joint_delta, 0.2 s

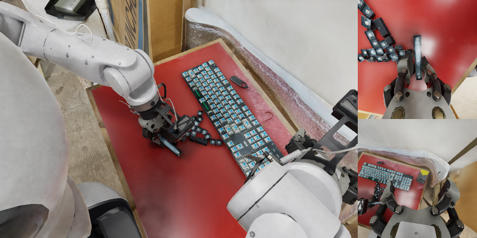R joints -67 -50 76 -129 -58 26 71, 485 -229 287, 82 11 -56, 15 -99 2, 121. L joints 63 -54 -36 -105 56 -25 -59, 308 68 13, 11 -41 -91, -97 -25 0, 17. Camera 166 -239 713, 27 43 -86, 85 -53 0

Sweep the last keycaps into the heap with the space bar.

L447475509561486426509483
